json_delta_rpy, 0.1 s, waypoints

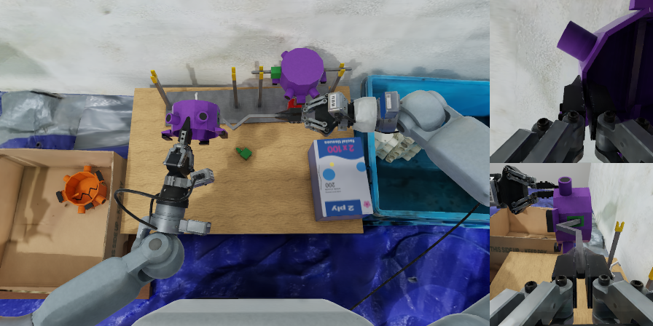R 465 -68 469, 8 98 -17, 99 -5 13, 7. L 447 136 484, 97 -17 15, 12 -17 -98, 4. Camera 143 1 1184, 28 1 -96, 0 -100 -2

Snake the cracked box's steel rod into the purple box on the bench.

{"right": {"position": {"x": 0.0, "y": 2.0, "z": -2.0}, "rotation": {"roll": 0.1, "pitch": 0.1, "yaw": 0.4}, "grip": 0.00}, "left": {"position": {"x": 0.1, "y": -0.1, "z": -0.3}, "rotation": {"roll": 0.0, "pitch": 0.0, "yaw": -0.1}, "grip": 0.00}}
